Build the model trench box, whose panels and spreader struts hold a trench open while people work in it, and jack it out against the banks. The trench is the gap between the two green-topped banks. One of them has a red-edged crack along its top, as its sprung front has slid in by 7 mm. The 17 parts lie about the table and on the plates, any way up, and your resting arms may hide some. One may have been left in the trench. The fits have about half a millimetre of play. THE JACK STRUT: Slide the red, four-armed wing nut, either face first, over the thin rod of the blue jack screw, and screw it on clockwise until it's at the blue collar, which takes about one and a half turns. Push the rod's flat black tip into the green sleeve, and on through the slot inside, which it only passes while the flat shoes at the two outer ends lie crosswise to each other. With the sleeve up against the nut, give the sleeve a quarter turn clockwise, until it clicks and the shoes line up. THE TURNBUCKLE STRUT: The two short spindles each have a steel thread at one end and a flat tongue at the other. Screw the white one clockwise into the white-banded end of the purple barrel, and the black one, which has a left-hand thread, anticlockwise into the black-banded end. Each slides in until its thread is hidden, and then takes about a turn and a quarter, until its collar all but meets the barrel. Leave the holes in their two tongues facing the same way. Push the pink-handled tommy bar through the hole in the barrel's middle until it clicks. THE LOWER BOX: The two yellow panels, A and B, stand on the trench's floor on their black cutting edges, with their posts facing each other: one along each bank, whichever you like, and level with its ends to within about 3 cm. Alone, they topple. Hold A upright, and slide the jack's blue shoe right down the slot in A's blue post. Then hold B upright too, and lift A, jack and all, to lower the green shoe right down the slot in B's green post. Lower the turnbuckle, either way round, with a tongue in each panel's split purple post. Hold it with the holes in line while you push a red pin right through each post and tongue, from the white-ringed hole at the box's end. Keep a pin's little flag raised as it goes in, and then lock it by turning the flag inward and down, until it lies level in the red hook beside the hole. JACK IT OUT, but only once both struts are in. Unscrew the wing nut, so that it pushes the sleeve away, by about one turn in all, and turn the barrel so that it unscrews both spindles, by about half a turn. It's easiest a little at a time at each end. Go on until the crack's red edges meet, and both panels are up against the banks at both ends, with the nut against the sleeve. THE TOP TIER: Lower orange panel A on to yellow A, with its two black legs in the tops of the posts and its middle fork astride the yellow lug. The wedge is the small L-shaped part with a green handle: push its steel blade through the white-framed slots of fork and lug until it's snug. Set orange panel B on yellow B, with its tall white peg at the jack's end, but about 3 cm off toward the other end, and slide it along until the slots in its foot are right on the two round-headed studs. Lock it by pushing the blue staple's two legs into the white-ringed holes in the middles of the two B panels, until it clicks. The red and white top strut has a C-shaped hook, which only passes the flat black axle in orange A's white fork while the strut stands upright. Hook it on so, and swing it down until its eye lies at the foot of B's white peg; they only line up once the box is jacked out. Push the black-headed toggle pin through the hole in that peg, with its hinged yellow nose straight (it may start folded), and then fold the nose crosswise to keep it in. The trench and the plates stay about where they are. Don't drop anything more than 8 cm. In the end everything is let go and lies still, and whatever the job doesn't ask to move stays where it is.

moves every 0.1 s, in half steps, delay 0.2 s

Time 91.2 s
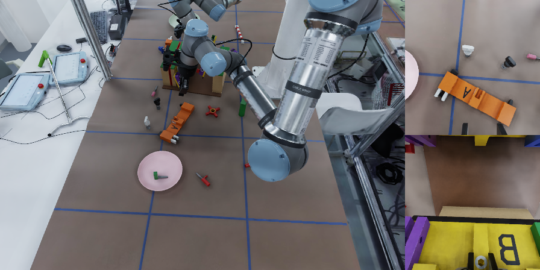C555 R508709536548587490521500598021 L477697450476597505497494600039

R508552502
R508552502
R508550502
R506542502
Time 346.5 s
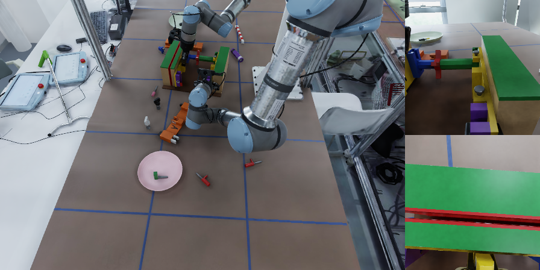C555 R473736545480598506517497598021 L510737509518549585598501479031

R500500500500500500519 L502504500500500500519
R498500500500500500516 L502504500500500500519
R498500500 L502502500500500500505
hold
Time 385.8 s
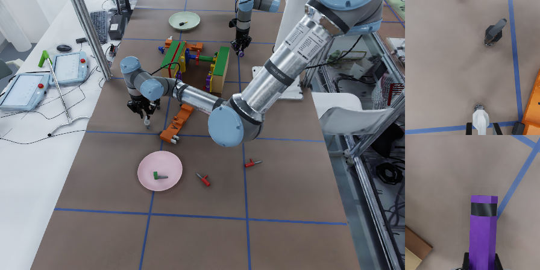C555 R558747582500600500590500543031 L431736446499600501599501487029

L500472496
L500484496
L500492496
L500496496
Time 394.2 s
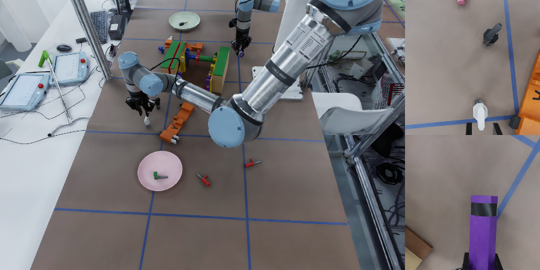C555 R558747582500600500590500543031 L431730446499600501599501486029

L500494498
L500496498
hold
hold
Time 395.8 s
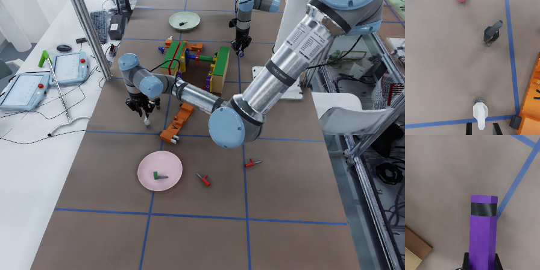C555 R558747582500600500590500543031 L431732445499600501599501486029

L500528506
L500526506
L500524506
L500522506500502498500
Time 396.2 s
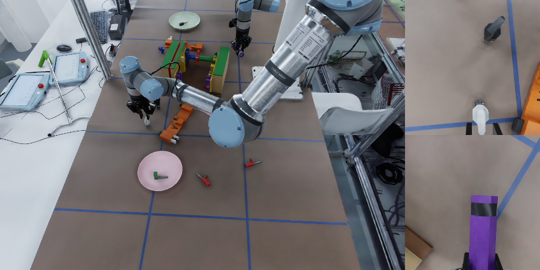C555 R558747582500600500590500543031 L431736445499600501599501486029

L502520506
L502516506
L502514508
L502514508
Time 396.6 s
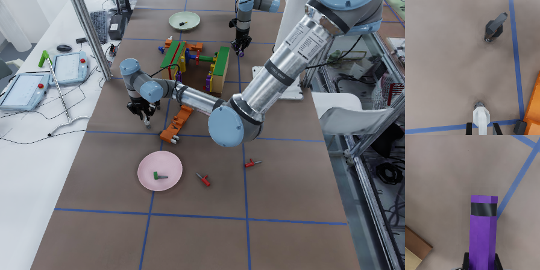C555 R558747582500600500590500543031 L431738445499600501599501486029

L502512508
L502512506
L502512506
L502512506
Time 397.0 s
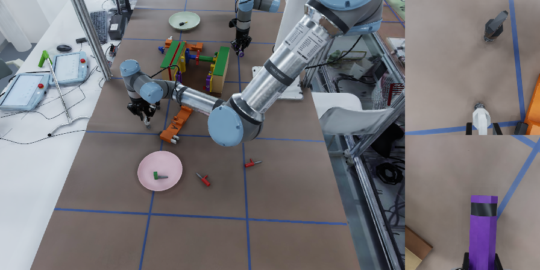C555 R558747582500600500590500543031 L431739445500600501599500485029

L500512506
L500512506
L500510506
L500510506
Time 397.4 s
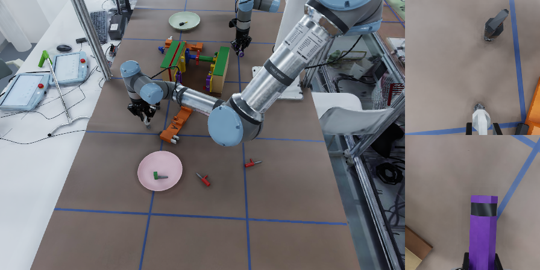C555 R558747582500600500590500543031 L431740445500600501599500485029

L502510506
L502510506
L502510506
L502510506
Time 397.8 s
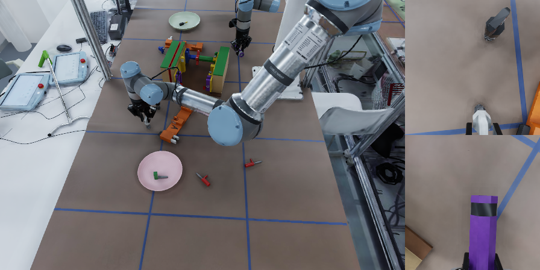C555 R558747582500600500590500543031 L431741445500600501599500485029

L502510506
L500508506
L500506506500502500470
L500504506500502500470
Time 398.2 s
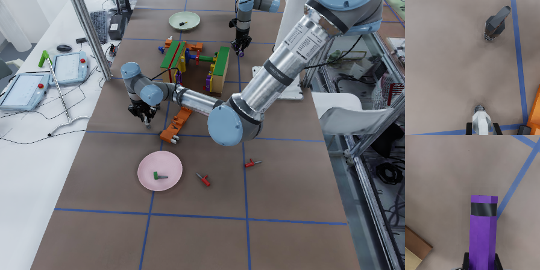C555 R558747582500600500590500543031 L431742445500600501599500485029

L500502506500502500470
L502502506
L502502506500500500478
L502502506500500500489
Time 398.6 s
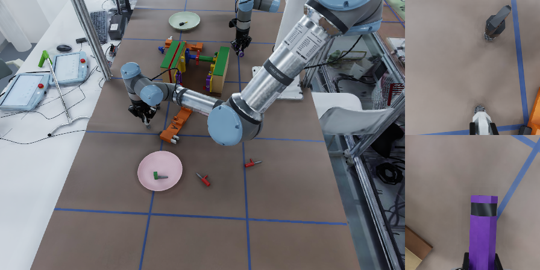C555 R558747582500600500590500543031 L431742445500600501599500485016

L502502504500500500489
L502502502500500500489
hold
hold
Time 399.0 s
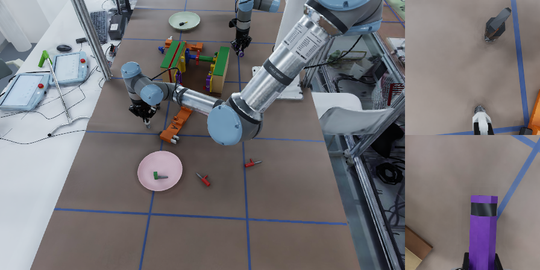C555 R558747582500600500590500543031 L431742446500600501599500485011

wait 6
L502492498
L502482498
L502470498
L500460498
L498452494
L498448492
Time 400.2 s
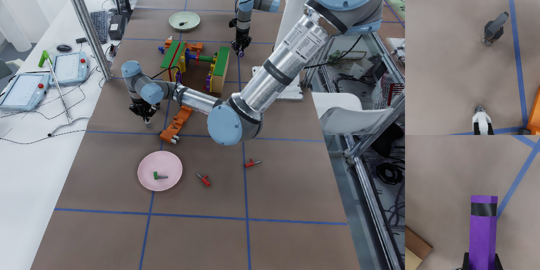C555 R558747582500600500590500543031 L431741447500600501599500484011

L498452494
L500450496506490502490
L502450498510482504490
L502460498510482504490
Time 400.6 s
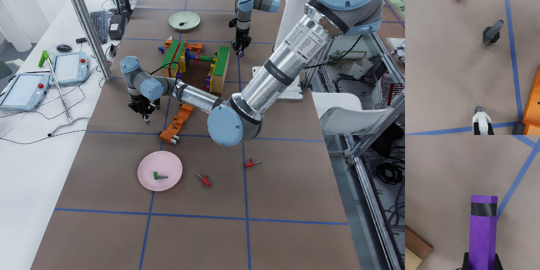C555 R558747582500600500590500543031 L431736447500600501599500484011

L504460500514478503490
L506460502518474505490
L508456502520470505490
L510452504524466505490
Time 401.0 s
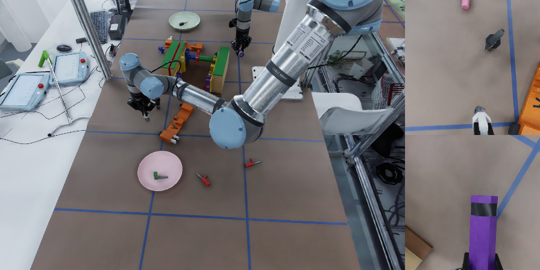C555 R558747582500600500590500543031 L432731448498600506600502491011

L512450505526464505490
L512452505524464503490
L514452507526464503490
L514454507528462501490
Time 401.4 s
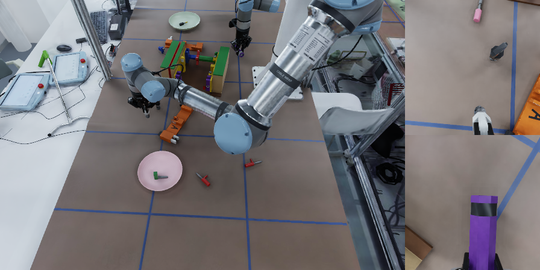C555 R558747582500600500590500543031 L433726449495599514600504505011

L514458507526466501490
L516458507528464499490
L518458509528462499490
L516462507526466499490
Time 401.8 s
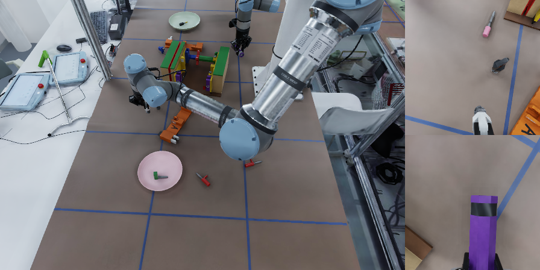C555 R558747582500600500590500543031 L435721450492597524598504520011

L520460509528464497490
L520460509530464495490
L518466509528468495490
L520466509530466495490
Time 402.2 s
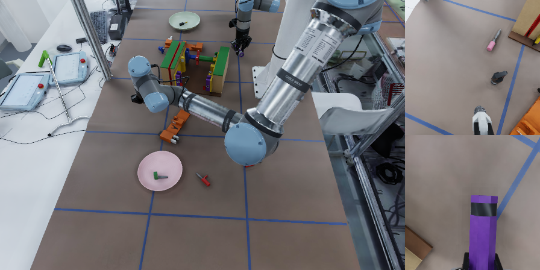C555 R558747582500600500590500543031 L437717452488593533594500534011

L523466511532466493490
L520470509528470495490
L523468511530468493490
L525468513532466491490
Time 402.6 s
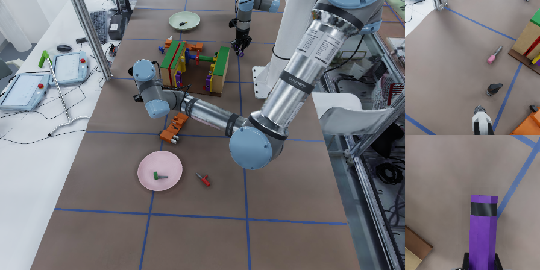C555 R558747582500600500590500543031 L439714454485590542589494545011

L523474511528472491490
L525474513532470489490
L529476517534468488490
L523482511528472489490
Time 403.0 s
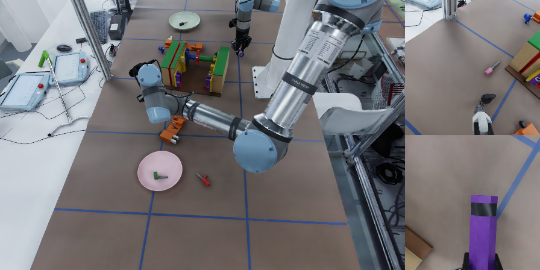C555 R558747582500600500590500543031 L442710456481584551581483556011

L525480513531470487490
L527480515533470484490
L523484513529474487490
L527484515533474484490
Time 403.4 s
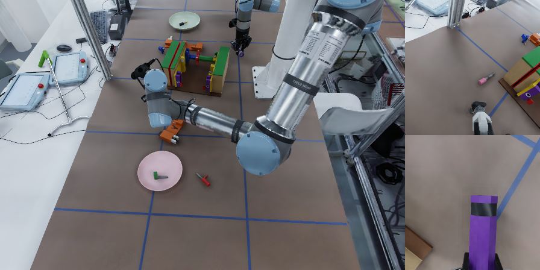C555 R558747582500600500590500543031 L445707458479578558574474562011

L529482517535472482490
L523486513529476487490
R496488498 L521488511525480487490
R494476496498500502490 L516490509522482489490
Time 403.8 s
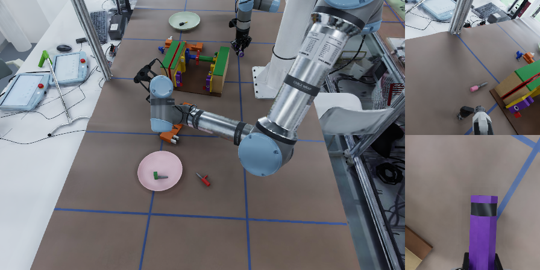C555 R558747582500600500590500543031 L448705460476570567563459565011

R490466494 L514492507520484489490
R488458491 L514492507520486489490
R488456491 L514492507520486489490
R486454491 L512494507518488489490
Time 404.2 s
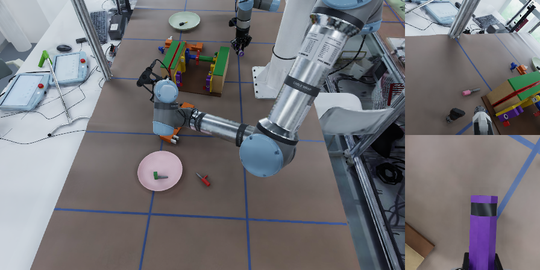C555 R558746582500600500590501543031 L450703462474565571557450566011

R485454489498502502490 L512494505516488491490
R485454489 L510496506516490491490
R483454487 L510496504514490491490
R483452487 L508496504514490491490
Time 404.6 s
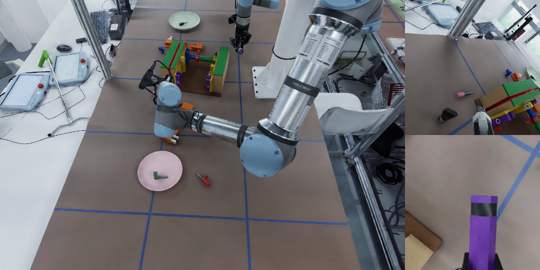C555 R556740581499600499590502543031 L452702464473560575551442564011

R483452487 L508496504514492491490
R483454487500500502490 L508496504514492491490
R485458489 L508496504512492493490
R485462489 L506496504512492493490
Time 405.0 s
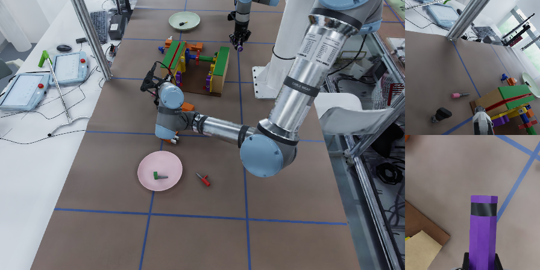C555 R554734580498600499591502542031 L453702465472556578546437562011

R486466491498500502490 L506498502510494494490
R486468491 L506498502510494494490
R488470491 L504498500508494494490
R488472491 L504498500508496496490
